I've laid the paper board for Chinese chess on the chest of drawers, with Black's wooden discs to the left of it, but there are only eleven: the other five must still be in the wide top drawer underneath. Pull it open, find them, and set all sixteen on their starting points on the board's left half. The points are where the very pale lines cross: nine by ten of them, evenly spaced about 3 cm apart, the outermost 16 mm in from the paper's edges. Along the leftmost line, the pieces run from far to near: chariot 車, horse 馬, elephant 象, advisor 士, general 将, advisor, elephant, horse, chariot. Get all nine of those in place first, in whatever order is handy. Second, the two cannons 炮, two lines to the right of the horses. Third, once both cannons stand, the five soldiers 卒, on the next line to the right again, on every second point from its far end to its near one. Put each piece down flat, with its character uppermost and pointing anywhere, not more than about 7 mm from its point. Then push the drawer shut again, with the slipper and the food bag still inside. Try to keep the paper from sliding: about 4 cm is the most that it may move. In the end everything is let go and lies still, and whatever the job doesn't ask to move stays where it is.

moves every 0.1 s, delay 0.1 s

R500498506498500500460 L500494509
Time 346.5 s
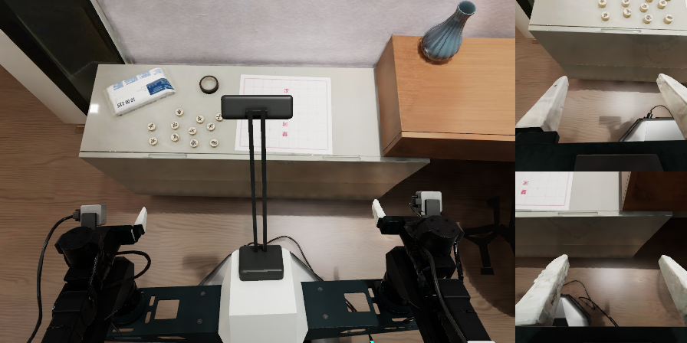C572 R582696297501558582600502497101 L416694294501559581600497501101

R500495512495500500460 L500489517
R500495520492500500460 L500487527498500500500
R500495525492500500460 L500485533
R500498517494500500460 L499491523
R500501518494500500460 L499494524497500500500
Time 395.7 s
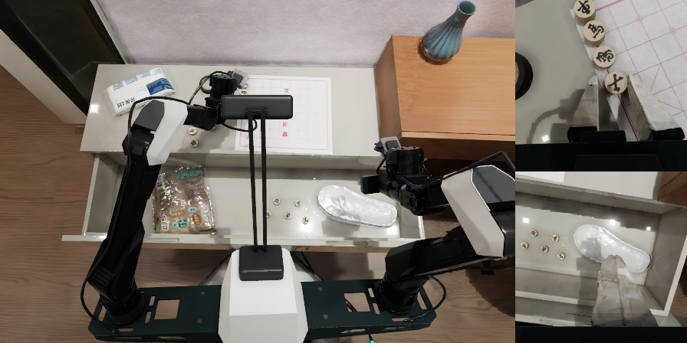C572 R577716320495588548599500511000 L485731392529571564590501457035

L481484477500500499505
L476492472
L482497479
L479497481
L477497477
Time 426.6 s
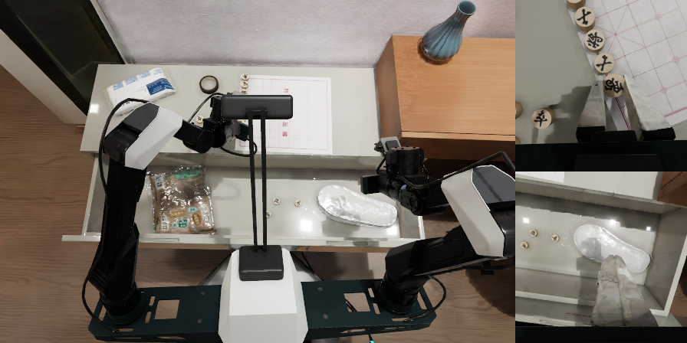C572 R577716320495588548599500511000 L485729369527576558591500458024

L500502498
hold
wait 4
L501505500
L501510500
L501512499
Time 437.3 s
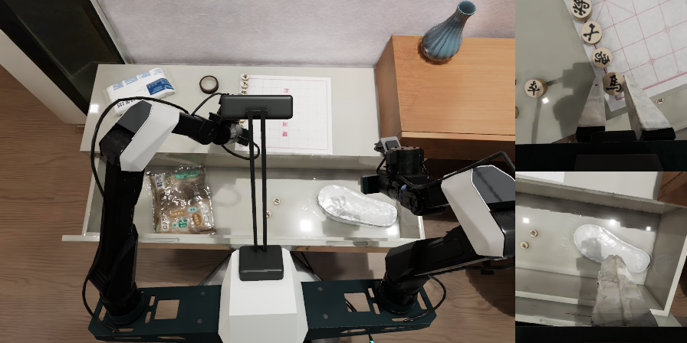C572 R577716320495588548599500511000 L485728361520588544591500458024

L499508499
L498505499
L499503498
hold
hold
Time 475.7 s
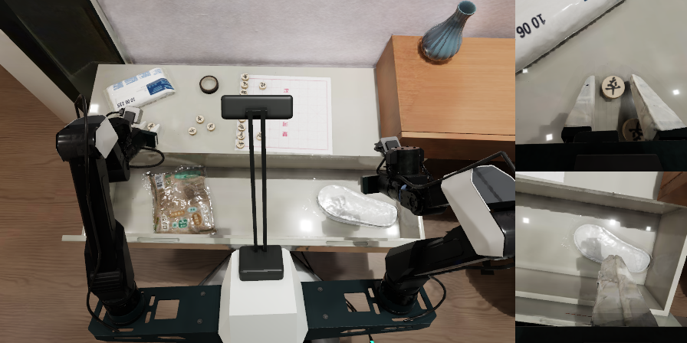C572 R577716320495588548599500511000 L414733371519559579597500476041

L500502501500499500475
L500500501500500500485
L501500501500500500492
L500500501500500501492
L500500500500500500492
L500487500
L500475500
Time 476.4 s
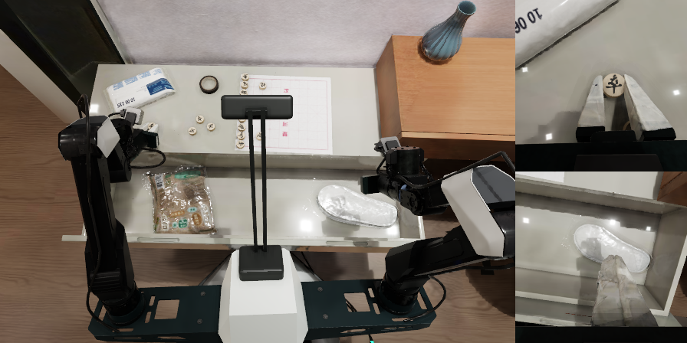C572 R577716320495588548599500511000 L414734371519559578597500477024

L513474505
L527483509
L528495506
L530497507
L532495509
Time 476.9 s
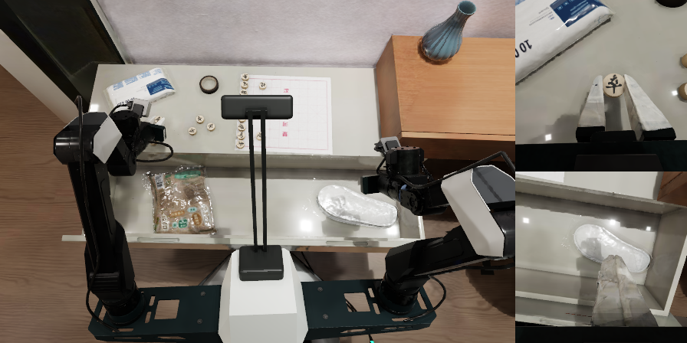C572 R577716320495588548599500511000 L422727374518559579597501477024

L540492511
L529494507
L528494507
L531496508
L540494510
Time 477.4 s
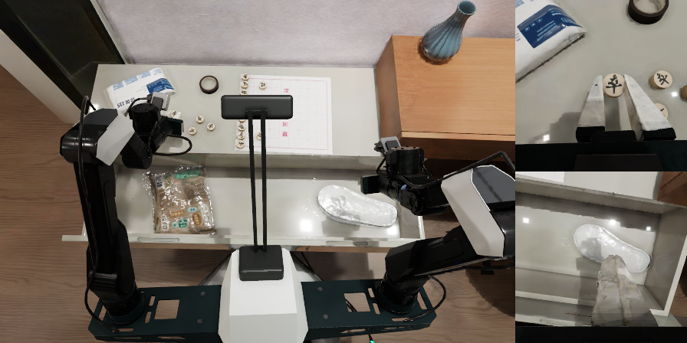C572 R577716320495588548599500511000 L436725378518559579597501478024

L529496507
L529498507
L531498508
L540497509
L529498506
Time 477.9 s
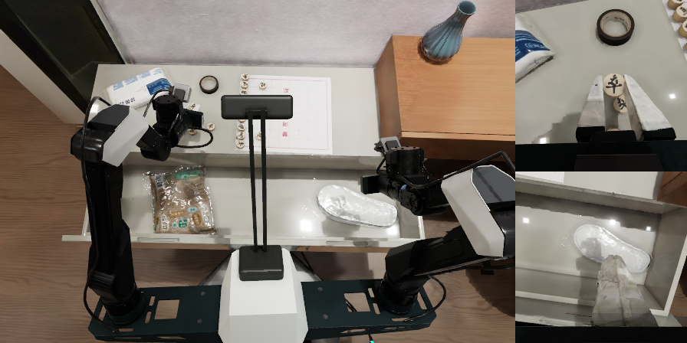C572 R577716320495588548599500511000 L451723382518559579597501477024

L528499506
L531499508
L540498510
L529499506
L528499506
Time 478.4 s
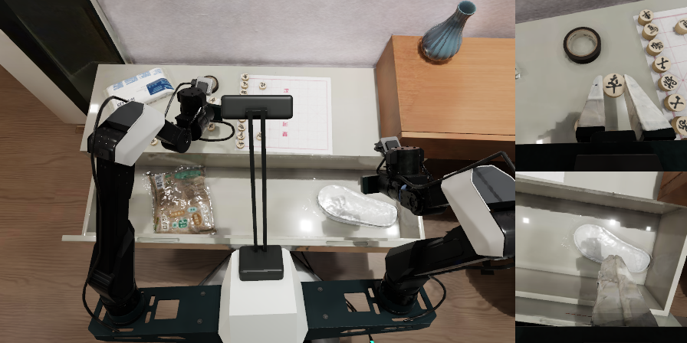C572 R577716320495588548599500511000 L466721386519558579597500477024

L531499508
L540498510
L529500506
L528501506
L531501508
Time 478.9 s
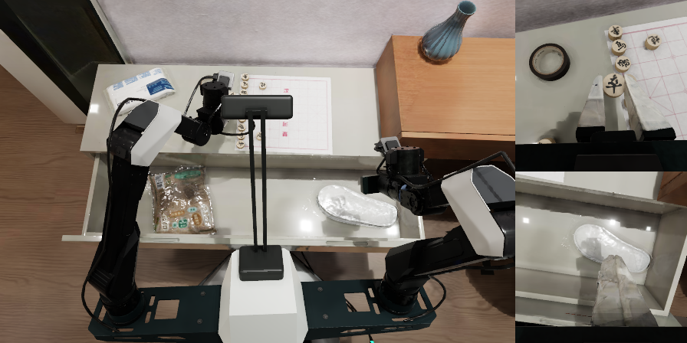C572 R577716320495588548599500511000 L479721390519559579597500477024

L539500509
L540503508
L539504509
L531503507
L530505507
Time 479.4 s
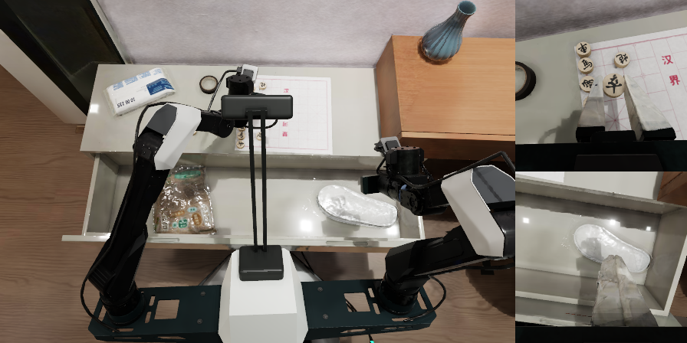C572 R577716320495588548599500511000 L496721394519559579597500477024

L528506507
L522505505
L518510502
L514511503
L513510503
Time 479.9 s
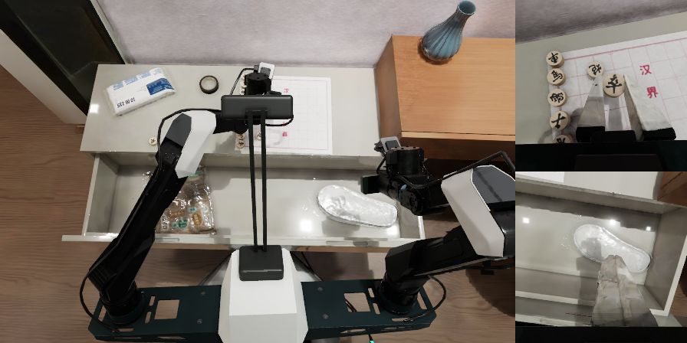C572 R577716320495588548599500511000 L506723397519558579597500477024

L512511501
L506509501
L501509501
L498509501
L497508502
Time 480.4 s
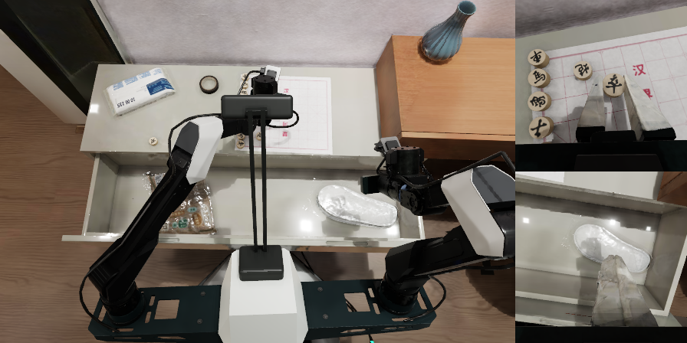C572 R577716320495588548599500511000 L510728397519559579597500476024

L497509502
L496508503
L496506503
L496503502
L497502502
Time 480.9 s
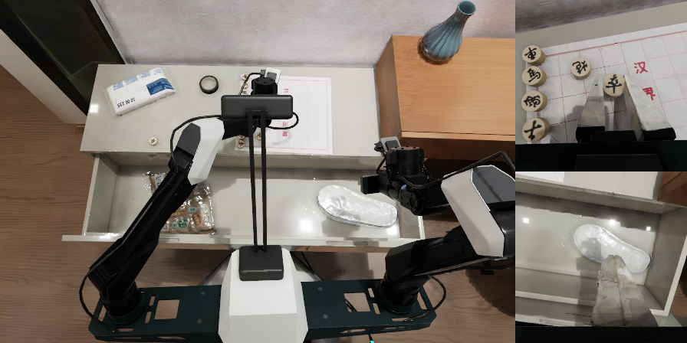C572 R577716320495588548599500511000 L510730398519559579597500476024

L497502502
L497502501
L497502501
L497502501
hold
hold
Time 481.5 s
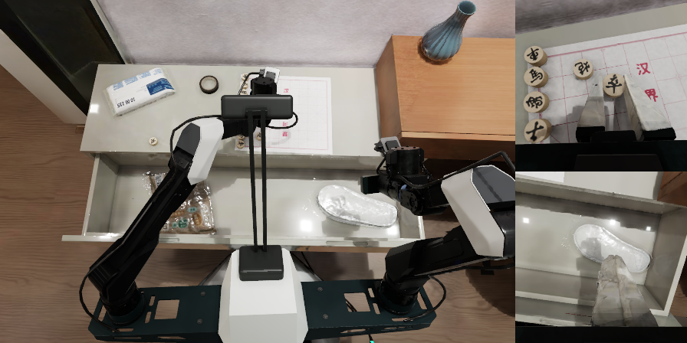C572 R577716320495588548599500511000 L510730398519558579597500477024

hold
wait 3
L499503501
L498507501
L498509501
L499512500
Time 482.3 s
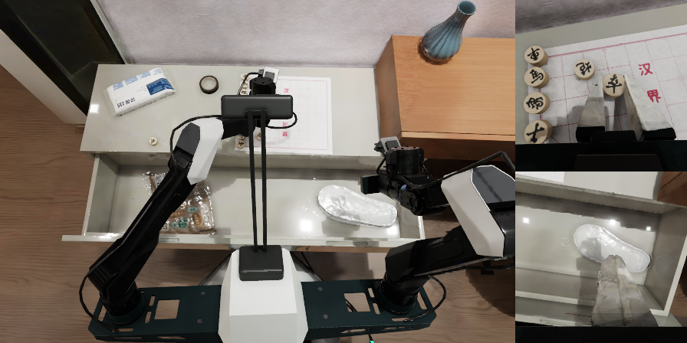C572 R577716320495588548599500511000 L509731399519558579597500477024

L501509499500501501514
L500504500500500501510
L500500501501500500506
hold
hold
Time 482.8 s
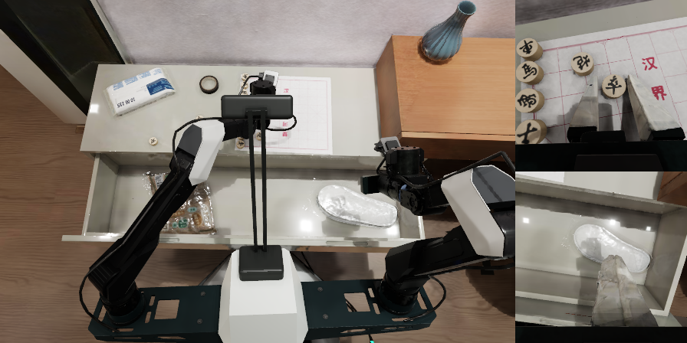C572 R577716320495588548599500511000 L509734399519558579597500477034

hold
L499488500
L499474500
L495469498500501500507
L493471496500501499507
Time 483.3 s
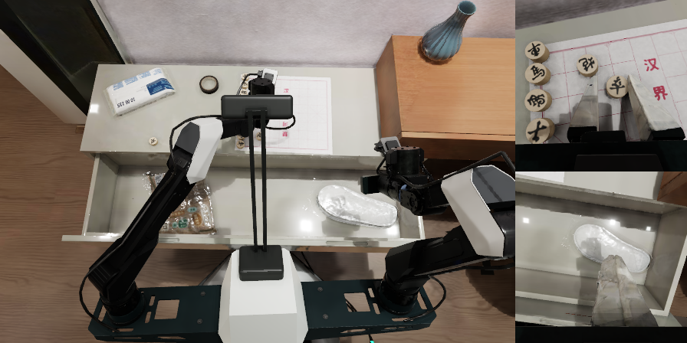C572 R577716320495588548599500511000 L508730399518559579597501476035

L486480490498503500505
L481486486497504500500
L473490483496505501500
L466490485497505501500
L475493491498502501500
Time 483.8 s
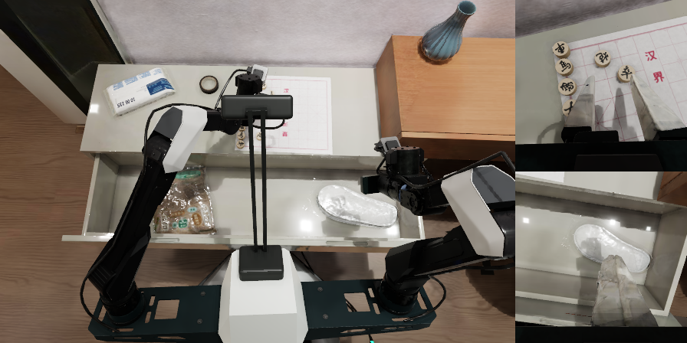C572 R577716320495588548599500511000 L500723393524562575595500470041

L476496490498502502500
L474500484497505502500
L470501483496505502500
L466497487497504501500
L466498485497504501500
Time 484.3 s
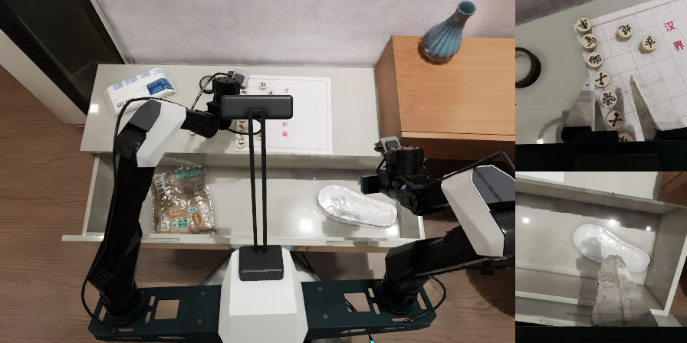C572 R577716320495588548599500511000 L487722386528567569593500463041

L464501483497504502500
L464501483498503502500
L464501483
L464502483499500501500
L465504482
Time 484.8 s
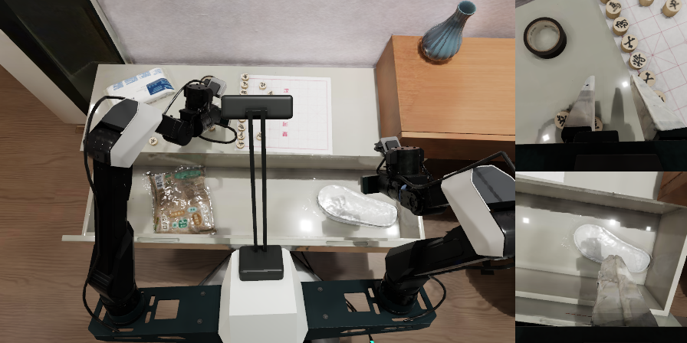C572 R577716320495588548599500511000 L471723378530570565591500457041

L464504482
L465504482
L467504484
L472504486
L477504489
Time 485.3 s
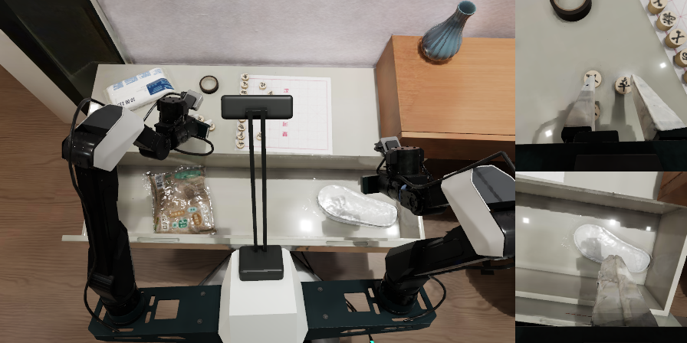C572 R577716320495588548599500511000 L455725370530570564590500457041

L481503491
L485502493
L488501494
L493503497
L496505499
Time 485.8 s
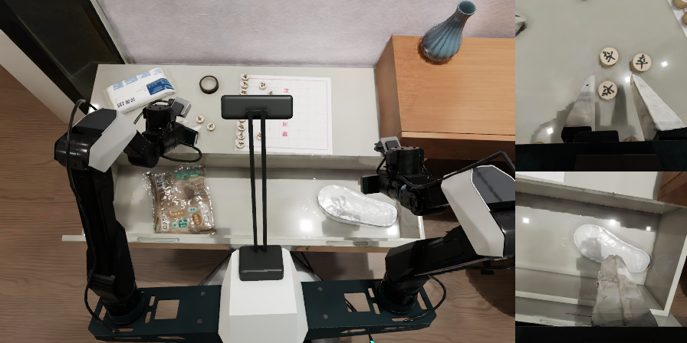C572 R577716320495588548599500511000 L448726367530570565591500458041

L498507500
L498510499
L498510499
L499508500
L500504500
